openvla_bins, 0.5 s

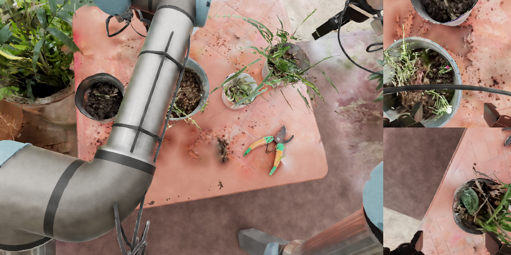R 399 -291 809, -23 13 96, -83 50 -26, 88. L -97 -242 790, 7 45 89, -50 -76 42, 87. Camera 893, 8 -25 -96

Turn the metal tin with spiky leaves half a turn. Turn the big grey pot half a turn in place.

130 122 105 146 129 129 255 129 125 116 132 129 128 255
